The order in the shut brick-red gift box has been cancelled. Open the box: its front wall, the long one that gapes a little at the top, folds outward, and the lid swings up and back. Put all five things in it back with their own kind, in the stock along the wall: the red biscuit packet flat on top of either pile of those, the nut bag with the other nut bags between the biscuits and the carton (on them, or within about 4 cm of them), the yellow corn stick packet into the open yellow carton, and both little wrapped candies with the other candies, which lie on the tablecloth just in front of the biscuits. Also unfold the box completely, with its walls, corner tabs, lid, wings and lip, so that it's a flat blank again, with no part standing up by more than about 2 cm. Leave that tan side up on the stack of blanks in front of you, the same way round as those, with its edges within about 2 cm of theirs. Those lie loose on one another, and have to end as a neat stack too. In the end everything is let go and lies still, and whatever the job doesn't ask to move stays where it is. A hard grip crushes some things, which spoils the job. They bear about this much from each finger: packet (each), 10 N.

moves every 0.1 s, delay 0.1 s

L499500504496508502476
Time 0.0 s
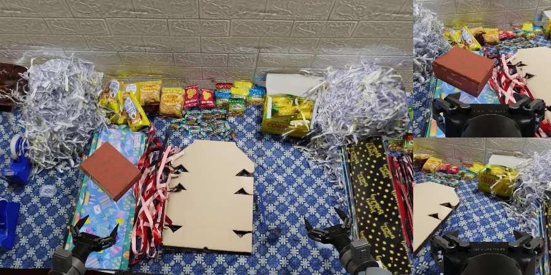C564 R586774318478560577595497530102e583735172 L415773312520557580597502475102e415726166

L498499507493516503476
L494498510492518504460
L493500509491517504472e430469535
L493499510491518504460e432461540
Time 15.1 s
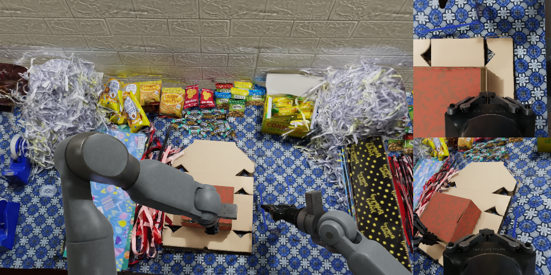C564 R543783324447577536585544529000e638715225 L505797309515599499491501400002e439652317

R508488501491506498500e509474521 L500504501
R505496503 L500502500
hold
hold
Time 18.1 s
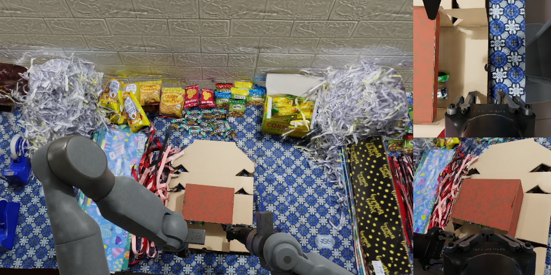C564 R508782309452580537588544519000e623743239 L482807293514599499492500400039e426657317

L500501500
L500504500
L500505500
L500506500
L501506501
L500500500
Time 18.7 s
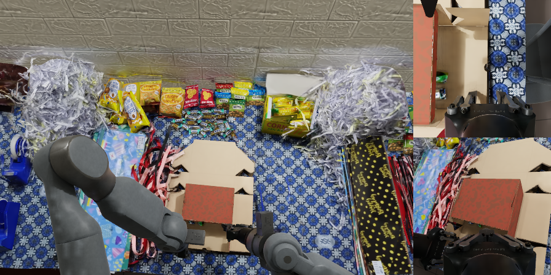C564 R509782309452580536588544519000e623743239 L482808293514599499492500400039e426658317

hold
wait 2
R489513500505501500500
R478526501510502500500 L500501500
R469535492508501501500e481519490 L500502500
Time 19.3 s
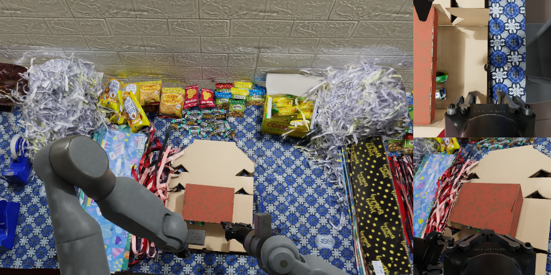C564 R507784311453577543588542521000e621744237 L482808293514599499492500400039e426658317

R469536492508501500500e481519492 L500502500
R480532502505500500500 L500503500
R489529510 L500503500
R500516523 L500503500
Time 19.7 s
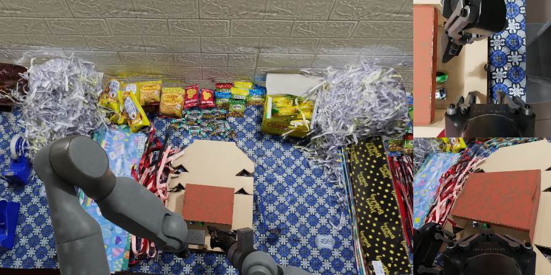C564 R497797311453572551588540525000e615751235 L482808293514599499492501400039e426658317

R501507525 L500503500
R502488527 L500503500
R502474526 L500503500
R502463532502502499500 L500503500
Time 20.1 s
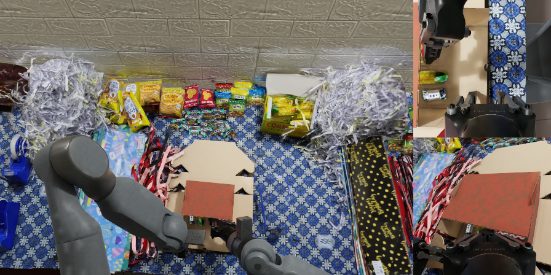C564 R497798319454573550589540524000e612753241 L482808293514599499492501400039e426658317

R501462536502502498500 L500503500
R500465543502503496500e482506547 L500503500
R501469548502504493500e477503559 L500503500
R501479553502505489500 L500503500
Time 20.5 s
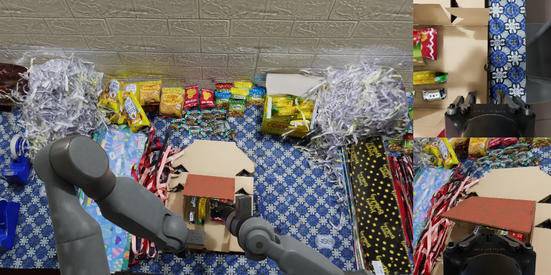C564 R499785333460576551592534521000e606756254 L482808293514599499492501400039e426658317

R500488555502506488500 L500503500
R499502553501505490500e473493551 L500503500
R501512552500504491500e483485547 L500503500
R505520550500505489500 L500503500
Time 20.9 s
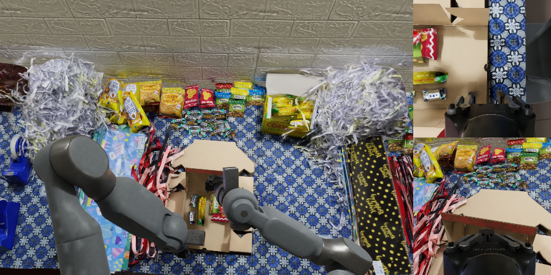C564 R500782354476580555597519514000e595755275 L482808293514599499492501400039e426658317

R503524546500506488500 L500503500
R501532534499505489500e479489529 L500503500
R501536525499505490500e484487526 L500503500
R501536505500503493500 L500503500
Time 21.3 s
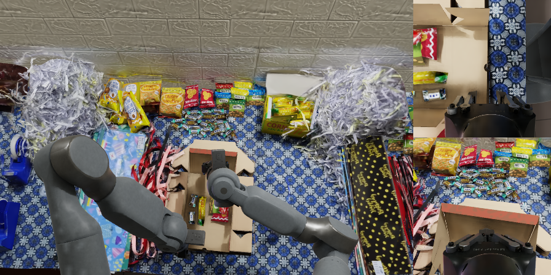C564 R502793370493583555600504507000e587752287 L482808293514599499492501400039e426658317

R498535486 L500503500
R498531482e507500496 L500503500
R500525487e508496501 L500503500
R502511497 L500503500
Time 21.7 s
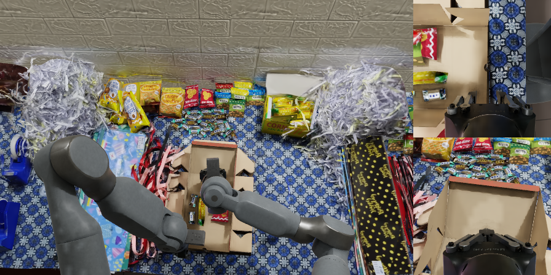C564 R501805367497583555600501505000e587751288 L482808293514599499491501400039e426658317

R501505499 L500503500
L500503500
L500503500
L500503500
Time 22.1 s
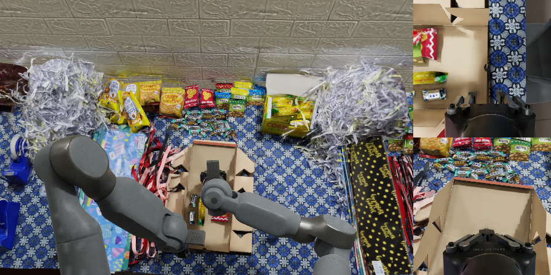C564 R502807366497583555600500505000e587751289 L482808293514599499491501400039e426658317

L500503500
L500503500
L500503500
L500503500
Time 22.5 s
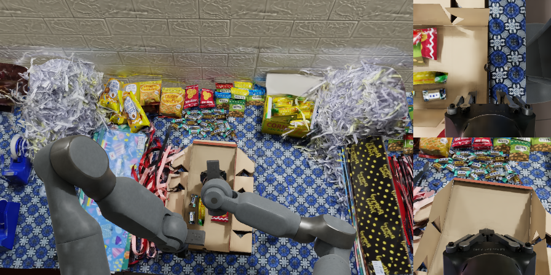C564 R502807366497583555600500505000e587751289 L482808293514599499491501400039e426658317

L500503500
L500503500
R500502500 L500503500
R500504500 L500503500
R500506499 L500503500
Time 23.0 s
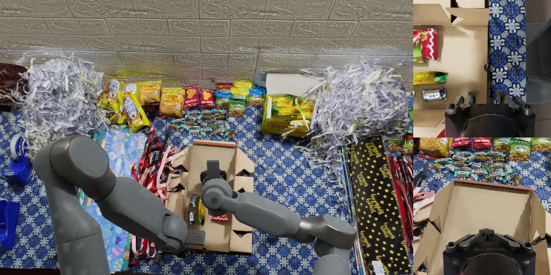C564 R502807367497583555600500505000e587751289 L482808293514599499491501400039e426658317

R500506499e503494505 L500503500
R500506499e504493506 L500503500
R500500500 L500503500
R500500500 L500503500
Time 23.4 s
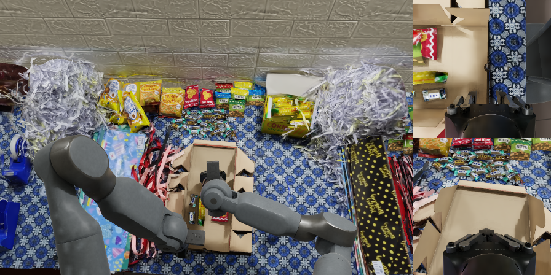C564 R501809367497583556600501505000e588749290 L482808293514599499492501400039e426658317

L500503500
L500503500
L500503500
L500503500
R501498519 L500503500
R503495538 L500503500
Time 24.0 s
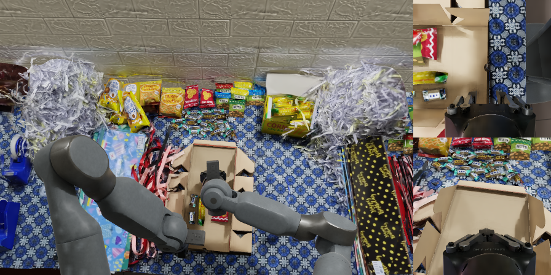C564 R501809368497583555600500506000e588749291 L482808293514599499492501400039e426658317

R507497550 L500503500
R506500550 L500503500
R504501541 L500503500
R504500534 L500503500
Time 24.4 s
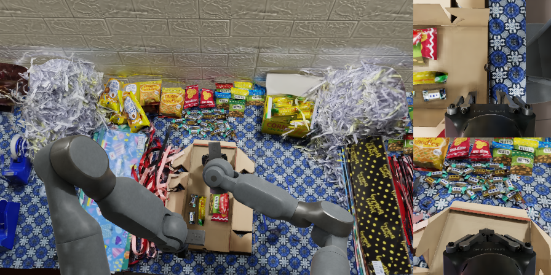C564 R503809385497583555600500506000e585744298 L482808293515599499492501400039e426658317

R503498523e498485515 L500503500
R503497517e501484514 L500503500
R504498519 L500503500
R505500524 L500503500
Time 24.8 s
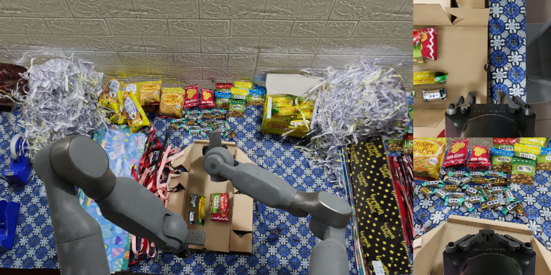C564 R503809393496584554600501506000e583740303 L482808293515599500492501400039e426658317

R507500518 L499503499
R501500505 L499503499
R497499501 L500503499
R498498500 L500503499
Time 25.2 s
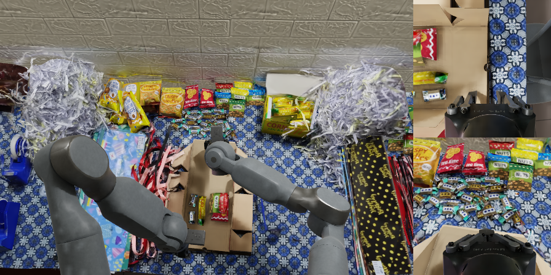C564 R505809398497584555600500505000e582738304 L482808293515599500492501400039e426658317

R499498500 L499503499
R499498500 L499503499
L500503499
L500503499
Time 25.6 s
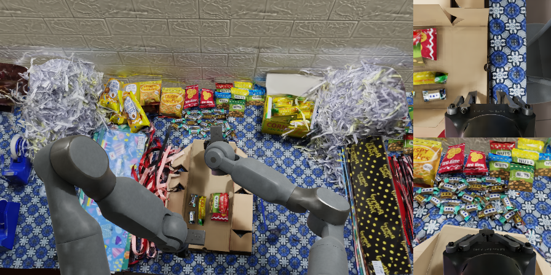C564 R505809398497583555600500505000e583737304 L482808293515599500492501400039e426657316

R501482493499490499514 L500481505
R501465485498480498506 L500459510
R505469485498476497510 L503451525
R504484483497474496505e536455511 L503457531500500498500
R508494480497474496516e534434518 L503475546501500496509
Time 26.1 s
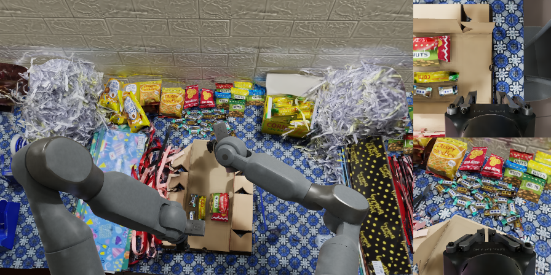C564 R504799392484586549594498533008e593729306 L482794298515599498491499400039e422645310

R513493482498474495512 L504489557502500494509e495489491
R515494482497474494518 L502497560501499494512e497500499
R513495480497474494513e508435512 L500498563501499495507
R513495482498474494519 L501500562501498495510
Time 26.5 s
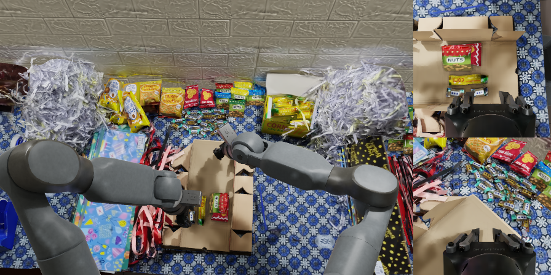C564 R506797383471589535574497567028e602704311 L484789318523597497490499400050e419641307

R513495481497475495513 L501501562501498494507
R512496480496475495518e496460504 L501500561501499494511e493521509
R512496482497475495512e490458506 L500500562501499495508e494524510
R512495483497475495518 L503504559501499495508
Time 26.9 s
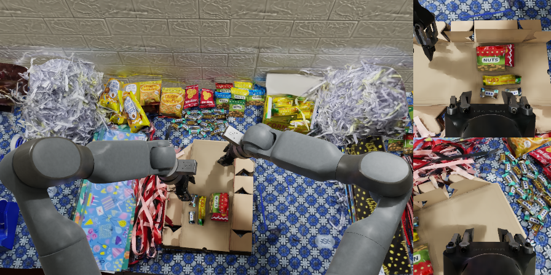C564 R509795373466592518543498590049e603686313 L485789340531595496490499400062e418647310

R511496482497475495513 L502509557501499496505
R513505482498481497512 L500518550
R515514480498487498506e495488501 L499523547
R523512485498494498500e503489497 L488514529e497523507
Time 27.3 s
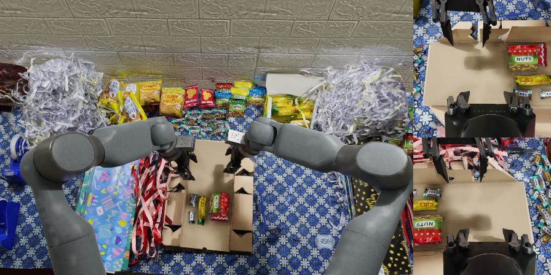C564 R513795365467594504512500599066e600676314 L486794360535594496491500400068e420657315

R527503494 L477502514e483510497
R528500499 L472499506
R529503498 L474502503
R528508497 L474507504
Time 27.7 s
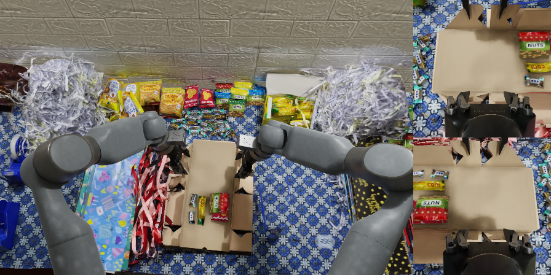C564 R523797362468595502508501600068e603674312 L478797365535594497491500400068e417663316

R526512497 L474511504
R522518497 L478518502
R519523497 L481522501
R513524498 L488522501
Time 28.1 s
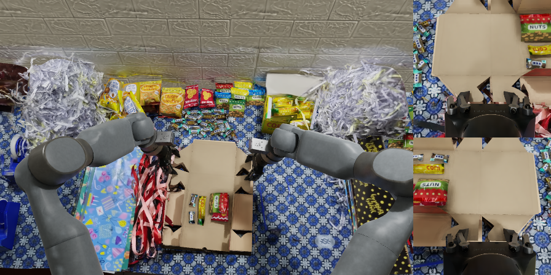C564 R532802361468595502508500600068e607675310 L469802367535594497491500400068e414665315

R508522499 L493520501
R490497498 L511496497
R473474495 L527473493
R455466494e492489504 L543465490e503479496
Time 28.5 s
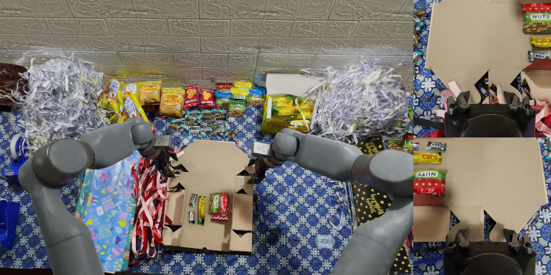C564 R533806360469595502510501600068e607677310 L469805365534594497492500400068e414668315

R451472491e487493507 L547473484e504485498
R459482473 L536484466
R471488459 L524488455
R483495446 L509495445
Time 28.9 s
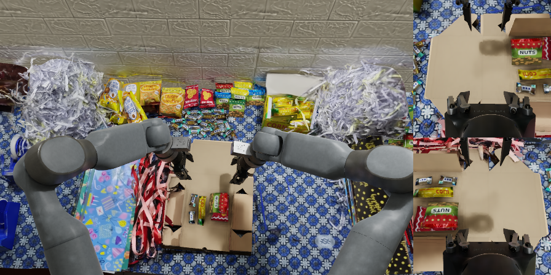C564 R516796355469595503510500600068e604674311 L483795357535594498492501400068e414660313

R491498444 L503499442
R494499442e509492493 L499501440
R494500441e506492495 L499501439e474500484
R496501441 L499500440e475502484
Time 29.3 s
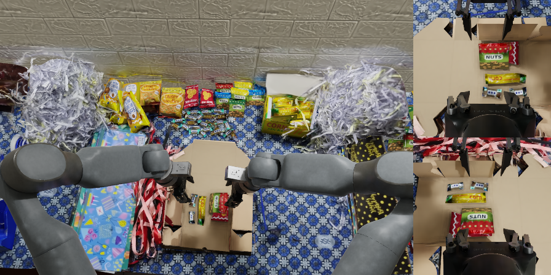C564 R512795334468595503510500600068e608673308 L483794336535594499492501400068e406656308

R496501440 L500500441
R496505444 L499504445
R497509448e496504503 L497508450
R511506468e501490498 L487505470
